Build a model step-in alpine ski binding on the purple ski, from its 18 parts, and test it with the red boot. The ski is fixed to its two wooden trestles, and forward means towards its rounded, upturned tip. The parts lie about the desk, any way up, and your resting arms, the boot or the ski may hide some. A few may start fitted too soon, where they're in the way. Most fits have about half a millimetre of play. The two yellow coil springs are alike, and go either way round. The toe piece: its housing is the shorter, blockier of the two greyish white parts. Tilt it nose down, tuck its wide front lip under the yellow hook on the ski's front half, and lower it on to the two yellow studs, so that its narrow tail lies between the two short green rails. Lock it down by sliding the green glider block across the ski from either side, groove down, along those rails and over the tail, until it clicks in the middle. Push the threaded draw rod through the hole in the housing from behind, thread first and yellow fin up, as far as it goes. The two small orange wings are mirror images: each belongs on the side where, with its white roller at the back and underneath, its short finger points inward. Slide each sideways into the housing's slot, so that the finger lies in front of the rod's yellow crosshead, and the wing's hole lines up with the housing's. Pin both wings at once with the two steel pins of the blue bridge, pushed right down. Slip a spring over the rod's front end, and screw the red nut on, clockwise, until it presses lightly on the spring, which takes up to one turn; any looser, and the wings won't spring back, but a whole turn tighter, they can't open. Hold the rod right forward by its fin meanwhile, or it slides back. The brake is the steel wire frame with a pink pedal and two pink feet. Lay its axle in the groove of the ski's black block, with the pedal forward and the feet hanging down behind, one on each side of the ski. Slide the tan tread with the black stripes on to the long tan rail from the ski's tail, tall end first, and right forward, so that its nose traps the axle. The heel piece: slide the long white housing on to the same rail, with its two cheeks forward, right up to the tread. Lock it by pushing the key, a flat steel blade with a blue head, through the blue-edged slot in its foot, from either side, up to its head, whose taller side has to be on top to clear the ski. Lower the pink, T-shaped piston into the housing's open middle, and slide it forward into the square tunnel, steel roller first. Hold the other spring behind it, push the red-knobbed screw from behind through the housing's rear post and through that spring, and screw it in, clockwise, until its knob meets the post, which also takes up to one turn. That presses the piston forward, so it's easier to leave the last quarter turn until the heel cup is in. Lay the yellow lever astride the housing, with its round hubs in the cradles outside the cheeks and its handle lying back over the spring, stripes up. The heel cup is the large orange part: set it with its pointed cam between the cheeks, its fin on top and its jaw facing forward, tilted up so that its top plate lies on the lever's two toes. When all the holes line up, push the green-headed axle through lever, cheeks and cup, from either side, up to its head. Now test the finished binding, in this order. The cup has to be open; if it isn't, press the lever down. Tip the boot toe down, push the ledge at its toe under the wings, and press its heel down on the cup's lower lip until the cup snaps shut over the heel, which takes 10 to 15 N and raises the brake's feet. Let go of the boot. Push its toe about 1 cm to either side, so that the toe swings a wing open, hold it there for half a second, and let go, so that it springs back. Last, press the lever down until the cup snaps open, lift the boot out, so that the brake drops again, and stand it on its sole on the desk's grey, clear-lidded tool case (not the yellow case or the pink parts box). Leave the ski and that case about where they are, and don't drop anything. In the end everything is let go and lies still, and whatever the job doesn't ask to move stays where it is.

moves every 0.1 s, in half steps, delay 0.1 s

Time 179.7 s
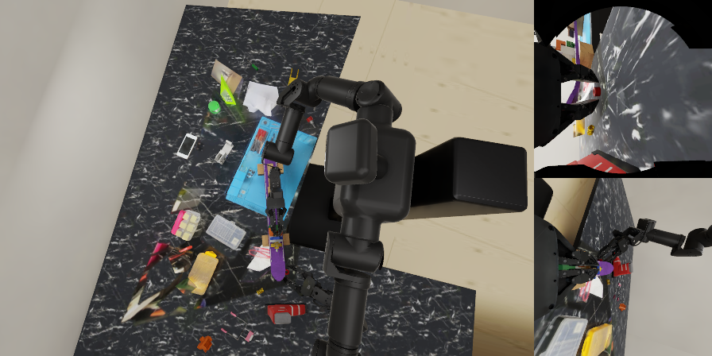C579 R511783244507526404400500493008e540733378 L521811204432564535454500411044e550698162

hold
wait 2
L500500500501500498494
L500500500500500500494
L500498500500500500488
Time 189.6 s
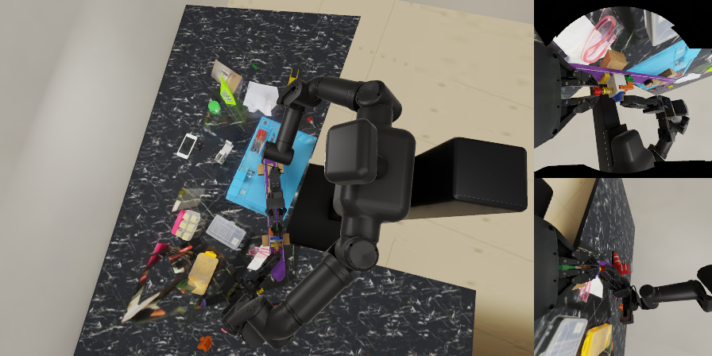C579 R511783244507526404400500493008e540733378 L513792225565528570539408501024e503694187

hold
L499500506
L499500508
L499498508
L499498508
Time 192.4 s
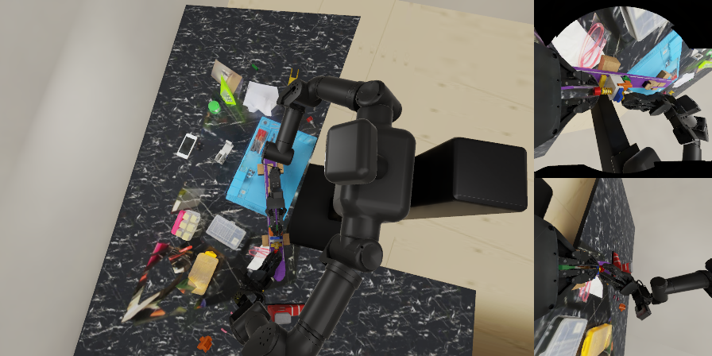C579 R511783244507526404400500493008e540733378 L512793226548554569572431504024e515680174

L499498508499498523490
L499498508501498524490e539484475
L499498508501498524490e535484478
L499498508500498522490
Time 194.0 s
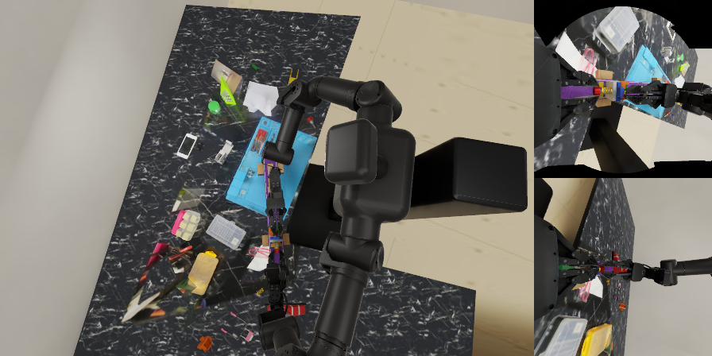C579 R511783244507526404400500493008e540733378 L511793226502576565599491507024e526666169

L499498506500498520490
L501498509500498522490
L501498509500498522490e519500491
L501498507500498520490e519502491
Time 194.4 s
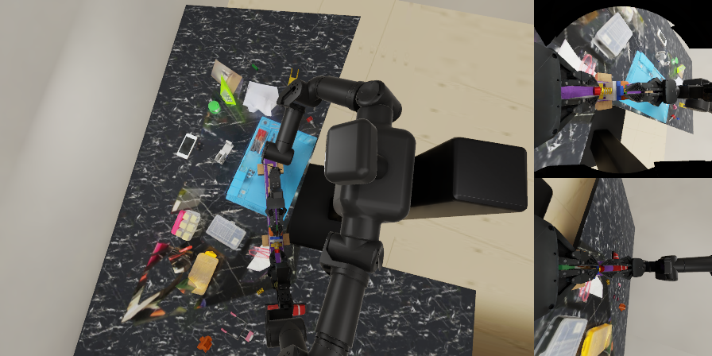C579 R511783244507526404400500493008e540733378 L511793226490576564599507507024e527665169

L499496508502498520490
L501498509500500522490
L501498509500500522490
L501498509501498522490
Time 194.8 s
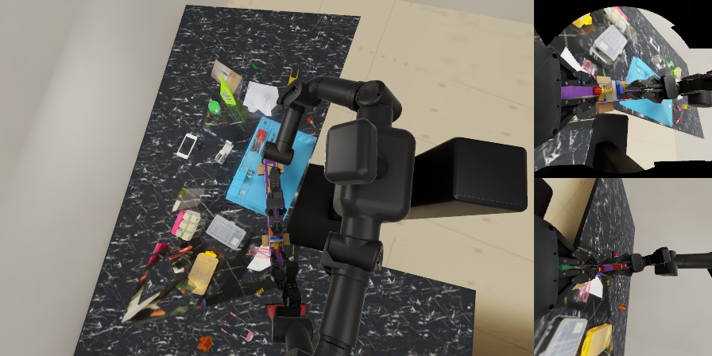C579 R511783244507526404400500493008e540733378 L510793226478574564597523507024e530666167

L501498509501498524490
L501498509499498523490
L501498509499500523490
L501498509501500524490
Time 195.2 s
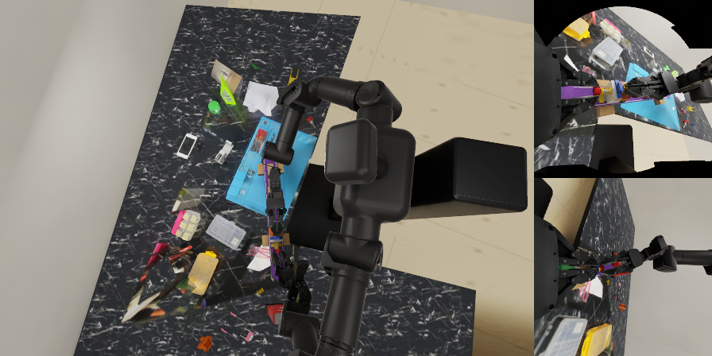C579 R511783244507526404400500493008e540733378 L510793226464570562591540507024e532668166

L501498509501500524490
L501498509501498524490
L501498509501498524490
L501498509501500524490
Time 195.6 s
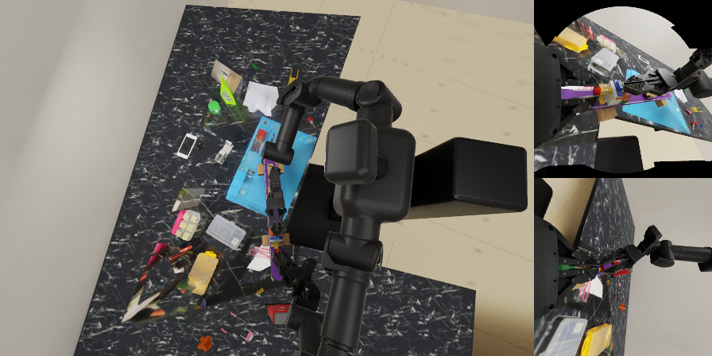C579 R511783244507526404400500493008e540733378 L510793226451562561582557507024e534672164

L501498509501500524490
L501498509501498524490
L501498509501498524490
L501498509501500524490
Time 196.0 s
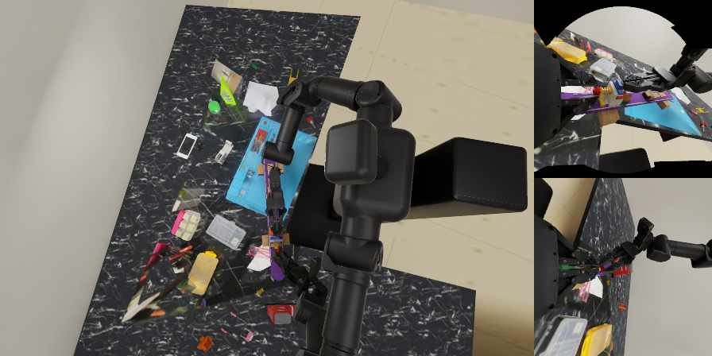C579 R511783244507526404400500493008e540733378 L510792226440553560570571507024e537678163

L501498509501500524490
L501498509501500524490
L501498509499500523490
L501498509499500523490
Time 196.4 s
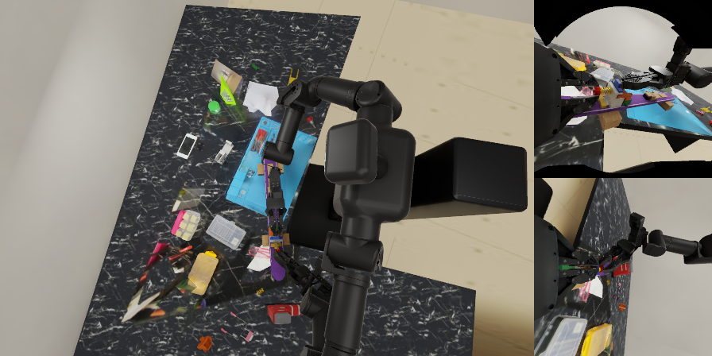C579 R510783244507526404400500493008e540733378 L510792227432542559556583505024e542685162

L501498509501500524490
L501498509500500526490
L501498509500500526490
L501498509501500524490
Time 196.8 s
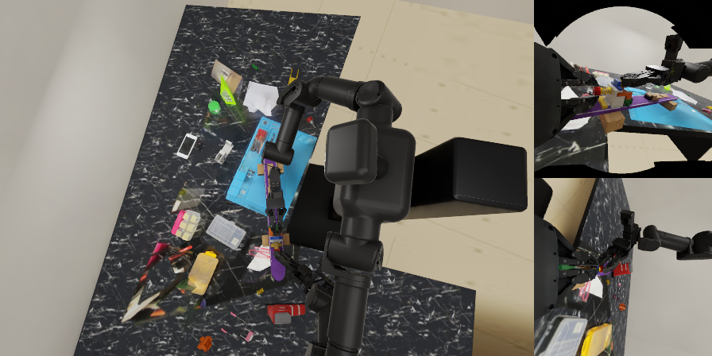C579 R510783244506526404400500493008e540733378 L510792227425530559539592504024e547693161

L501498509501500524490
L501498509501500524490
L501498509501500513490
L501498509
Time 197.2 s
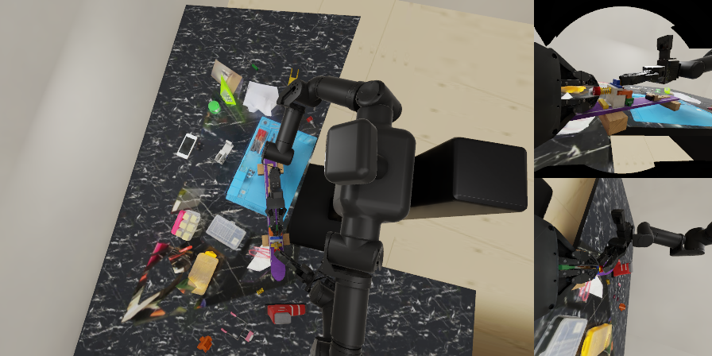C579 R510783244506526404400500493008e540733378 L510792227421519558525597503024e551699162

L501498509
L501498509
L501498509
L501498509
L501498509
L501498509
L501498509
L501498509
L501498509
L501498509
L501498509
L501498507502502501521
L500500504502502501521
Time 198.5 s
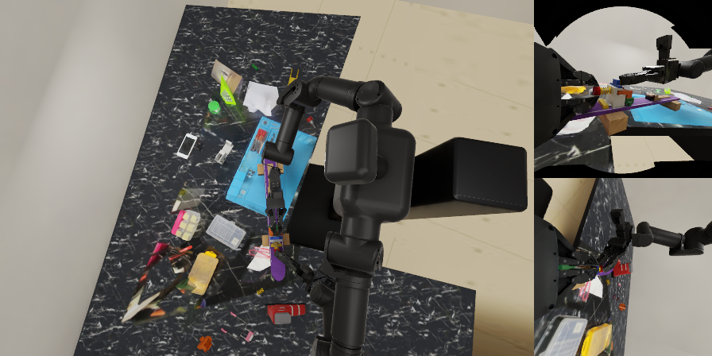C579 R511783244507526404400500493008e540733378 L510791227421518558525597504027e551699162

L500500500500500500516
L500500500500500500506
L501500498502500490500
L502498496503502482500
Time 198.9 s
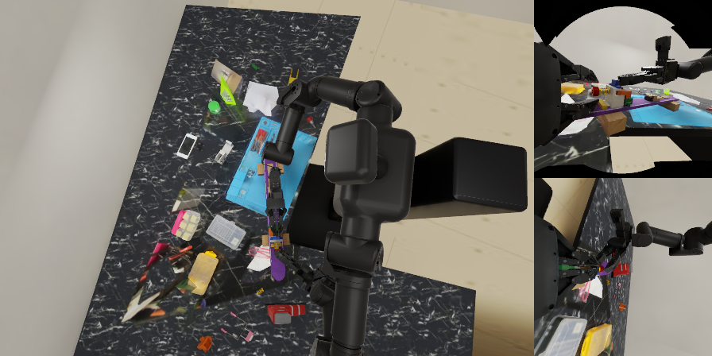C579 R511783244507526404400500493008e540733378 L510792227421520559528596505042e550698162

L501498498502504475500
L500498500503502468500
L498496504503500468500
L498496506504502471500
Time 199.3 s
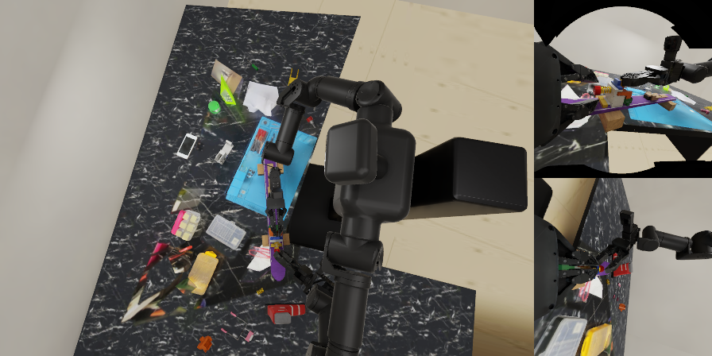C579 R511783244507526404400500493008e540733378 L510792226428536560548587505043e544689161

L498496504504502469500
L497496501503500468500
L497494503502502470500
L497494503504502471500
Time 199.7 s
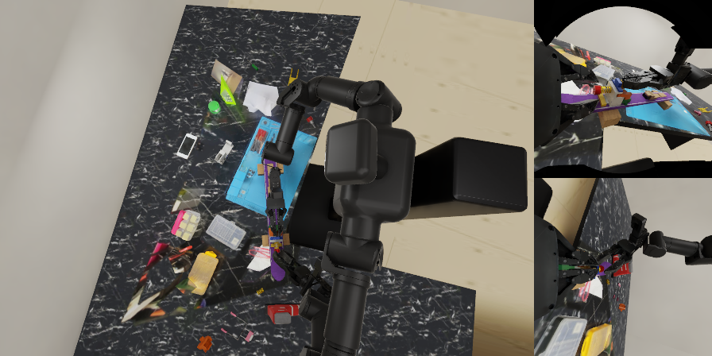C579 R511783244507526404400500493008e540733378 L511793227439551561568573507043e538680163

L497496503503502468500
L497496503503502468500
L494494504504500471500
L495496502502500470500
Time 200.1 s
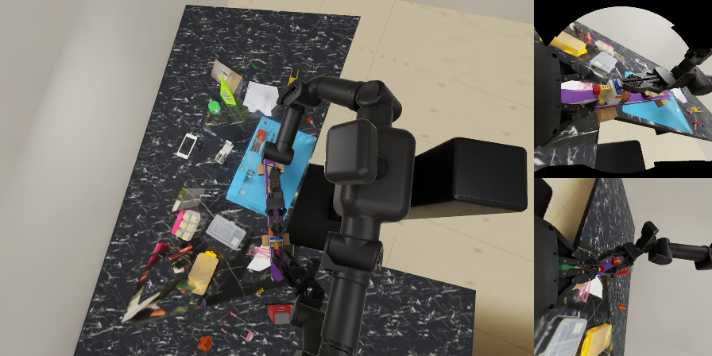C579 R511783244507526404400500493008e540733378 L511793227453563562584554508043e534672165

L496498498502502470500
L496498498504502471500
L494498498502502470500
L494498498502502470500
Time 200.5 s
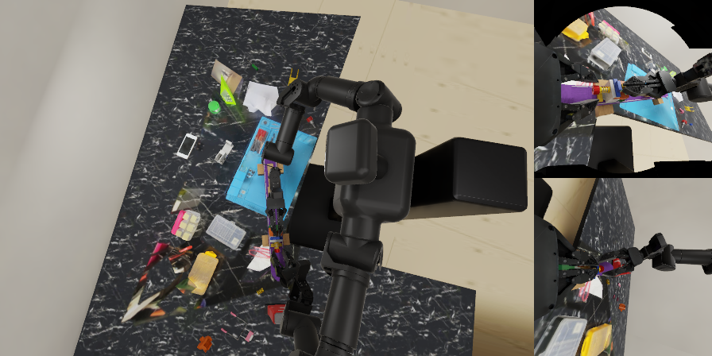C579 R511783244507526404400500493008e540733378 L511793227470571564594532508043e531667167

L496498498502500470500
L499500497503500468500
L500500500503502468500e500498500
L499502497502502470500e503500499
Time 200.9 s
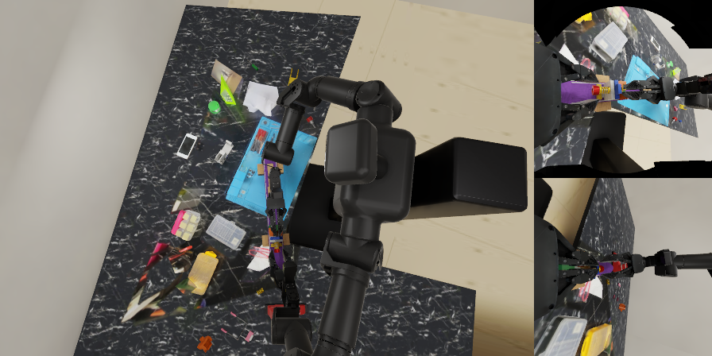C579 R511783244507526404400500493008e540733378 L512793227489575565599508508043e529665168

L494500499503500473500
L494498499501500472500
L498500499502500470500
L498502499502502470500
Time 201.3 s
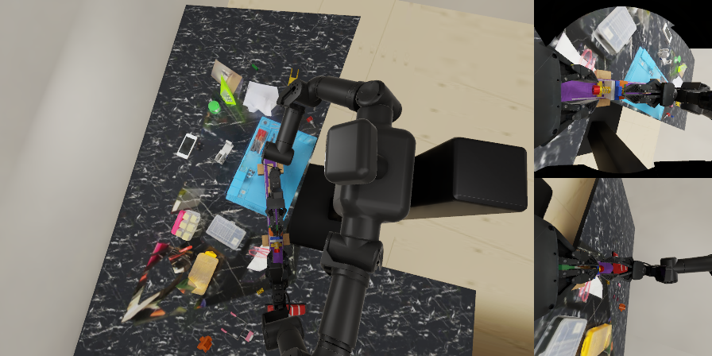C579 R511783244507526404400500493008e540733378 L512792227506574567599485508043e528667168

L498504499502502470500
L497502501502500470500
L497502501503500468500
L497502501503500468500
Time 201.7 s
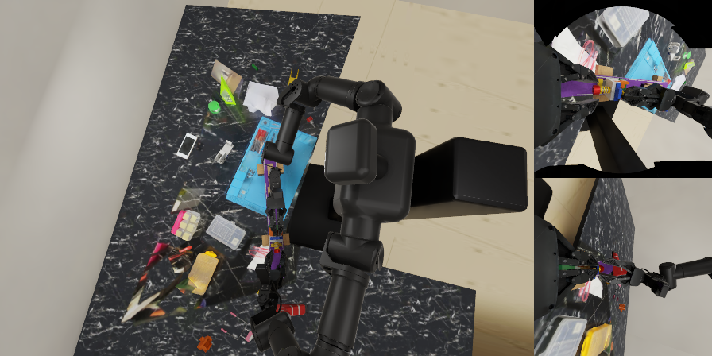C579 R511783244507526404400500493008e540733378 L512792227525569568592462506043e528671167

L496502500502500470500
L496500500502500470500e529556484
L496502500503500473500e544572479
L492500503504498476500
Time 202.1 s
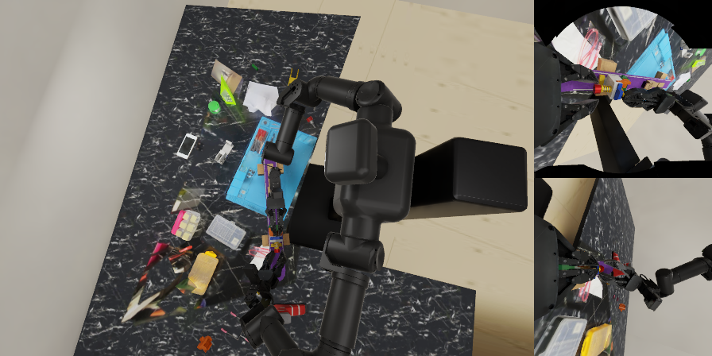C579 R511783244507526404400500493008e540733378 L513792227541561568581441504043e529680166

L490500502502498475500
L500502500502500470500
L510508498501502468500
L512510492500502465500
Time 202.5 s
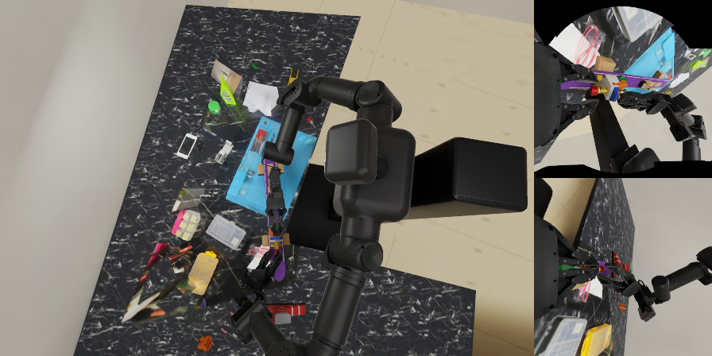C579 R511783244507526404400500493008e540733378 L511791228551549570567426504043e521686170

L507508494501502468500
L504508495501502468500
L506508496500502480500
L504508495
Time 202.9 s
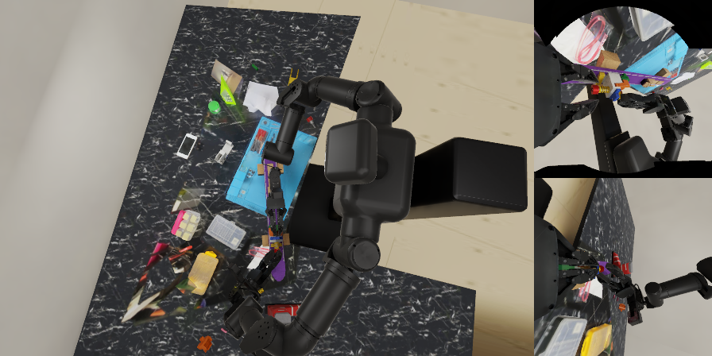C579 R511783244507526404400500493008e540733378 L512792227561537570551414502043e511689177

L503502497
hold
hold
L501502498500500500460
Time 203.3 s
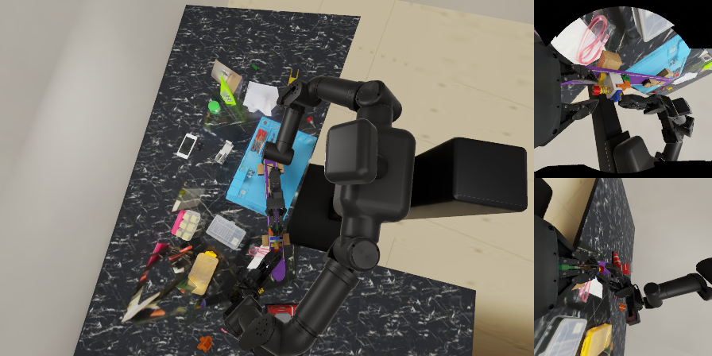C579 R511783244507526404400500493008e540733378 L512792227561537570551414502043e511690178

L501502498500500500460
L501500498500500500468
L502498501500500500477
L502500501500500500477
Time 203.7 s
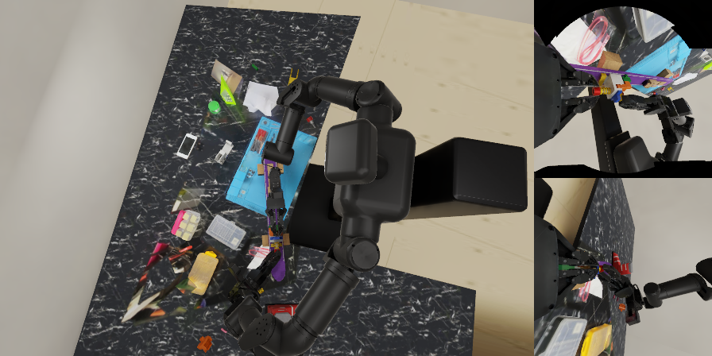C579 R511783244507526404400500493008e540733378 L512792227560538570551414502024e512689177

L502500501500500500477
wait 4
L500498504501500507490
L499498506500500515490
L499498506500500522490
L499498506501500524490
L499498506501498524490
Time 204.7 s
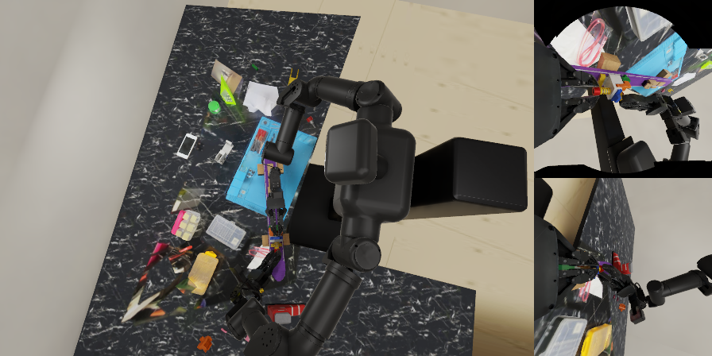C579 R511783244507526404400500493008e540733378 L512792227555547570563422503024e517687173

L499498506499498523490
L499496506500500522490
L499496506500500520490
L499498506500498515490
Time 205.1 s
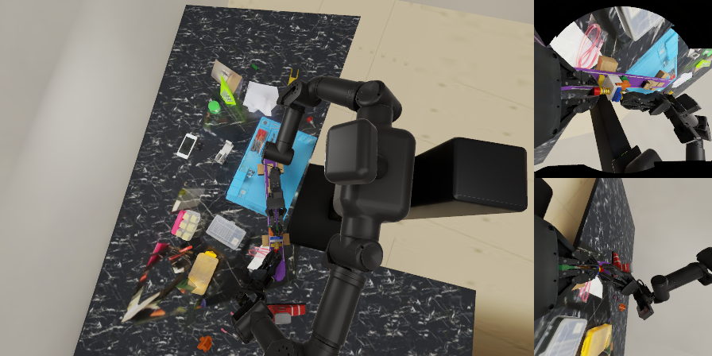C579 R511783244507526404400500493008e540733378 L512792227546556569574433504024e527685167

L499498506501498513490
L499498506502500512490
L499496506501498509490
L499498506500498511490e592560483
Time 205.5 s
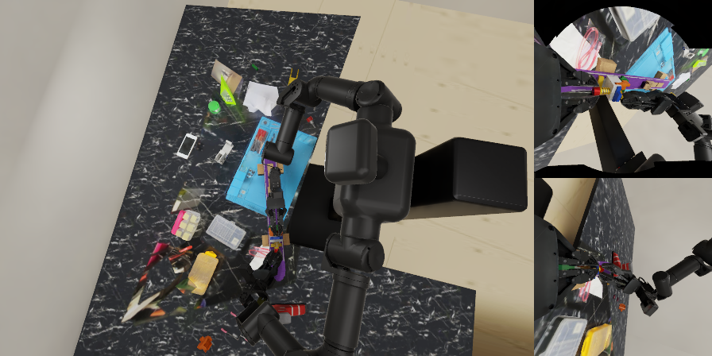C579 R511783244507526404400500493008e540733378 L512792227542560568579439504024e538689163

L497496507502498512490
L499498506500498515490
L499498506501498518490
L499498506501498522490
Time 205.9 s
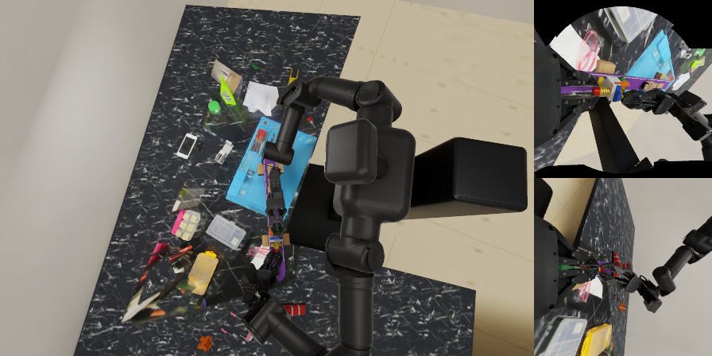C579 R511783244507526404400500493008e540733378 L512793227535564568585448505024e553697161

L499498506501500524490
L501498507500498526490
L499498506500498526490e567514507
L501498507500498526490
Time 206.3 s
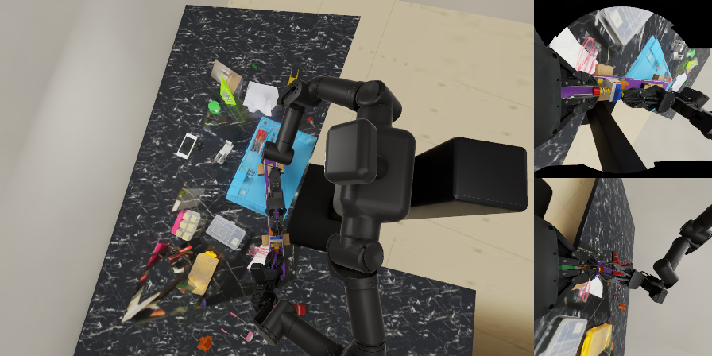C579 R511783244507526404400500493008e540733378 L511793227522570567593465506024e566700162

L501498507500498526490
L501498507501498524490
L501498507501500524490
L501498507500500526490
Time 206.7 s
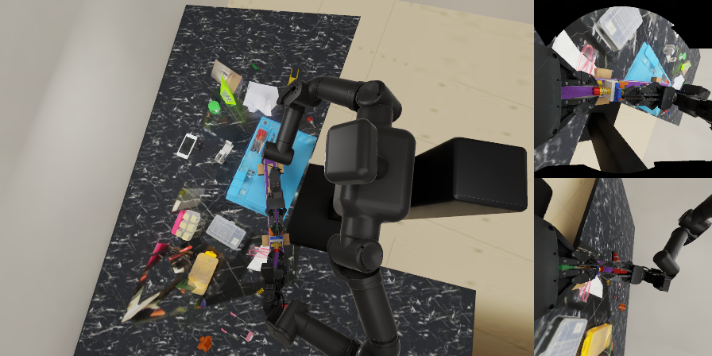C579 R511783244507526404400500493008e540733378 L511793227509574567598483506024e577701164

L501498507500498526490
L501498507499498523490
L501498507499500523490
L501498507501500524490
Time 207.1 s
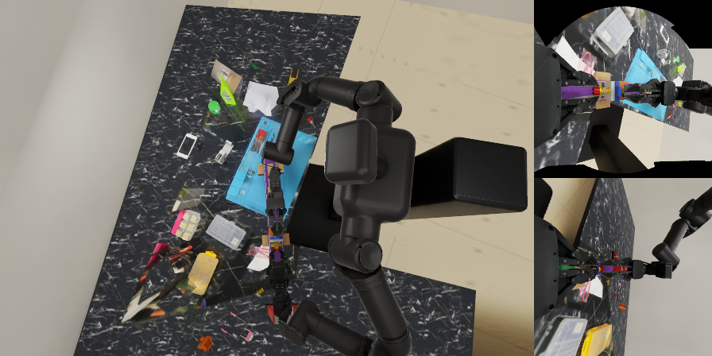C579 R511783244507526404400500493008e540733378 L511793227495576565600501507024e587702167

L501498507501498524490e547508522
L501498507500498526490e546508524
L501498507500500526490
L501498507501500524490
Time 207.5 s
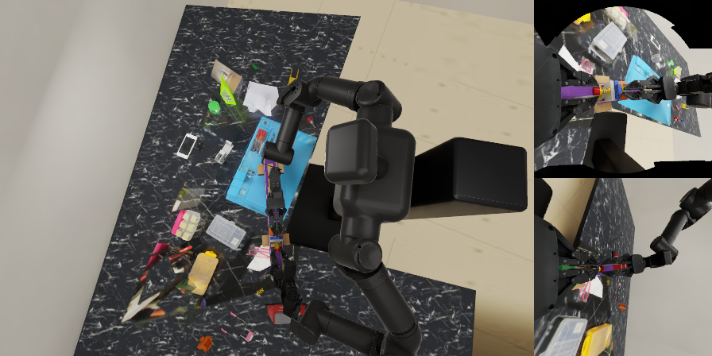C579 R511783244506526404400500493008e540733378 L511792227480574564598520507024e595702171

L501498507501498524490
L501498507501498524490
L502498505501500524490
L502498505501500524490
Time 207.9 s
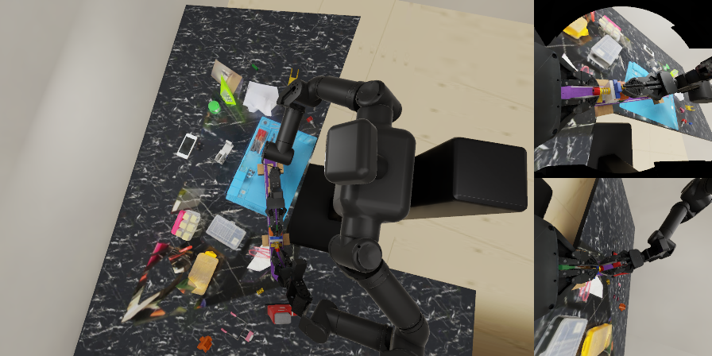C579 R510783244506526404400500493008e540733378 L510792228467570563592538506024e602703176

L501498507501500524490
L501498507501500524490
L501498507501500524490
L501498507501500524490
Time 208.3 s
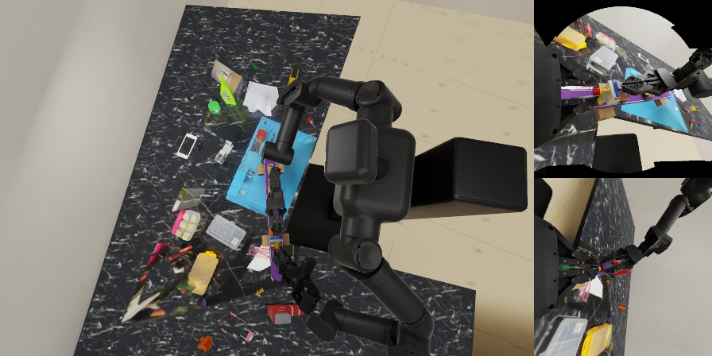C579 R511783244506526404400500493008e540733378 L510792228454564562584554506024e606705180

L501498507501500524490
L501498507501500524490
L501498507502500525490
L501498507501500524490
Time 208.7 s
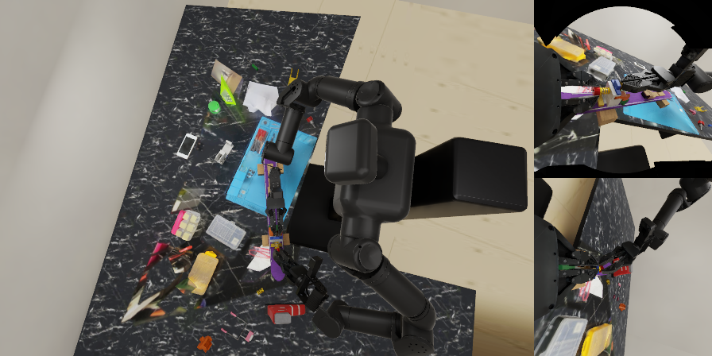C579 R511783244506526404400500493008e540733378 L510792228443555561572569506024e610708185

L501498507501500522490
L501498507501500522490
L501500507501500522490
L501498507500500522490
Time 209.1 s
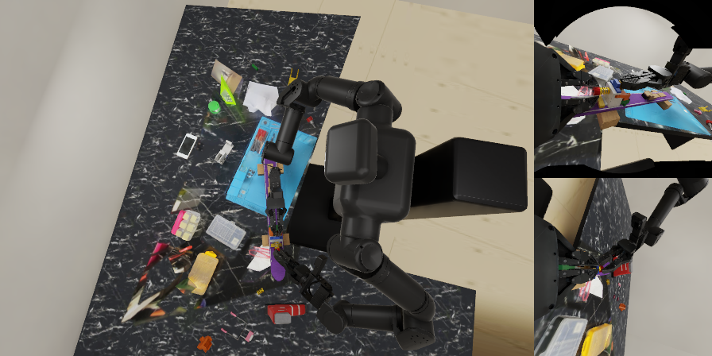C579 R511783244506526404400500493008e540733378 L510792228434544560559581505024e612711189

L501498507500502520490
L501498507500502520490
L499500506500500520490
L499500506501500518490e497508503
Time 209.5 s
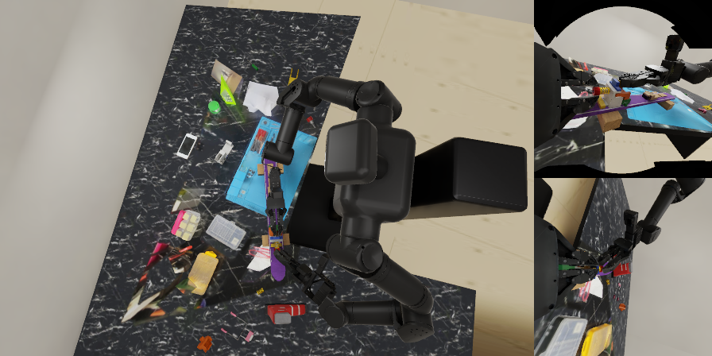C579 R511783244507526404400500493008e540733378 L510792228428535560546589504024e613715193

L499498506501500518490e493506497
L501500507501502518490
L501500507500502520490
L501500507500500520490
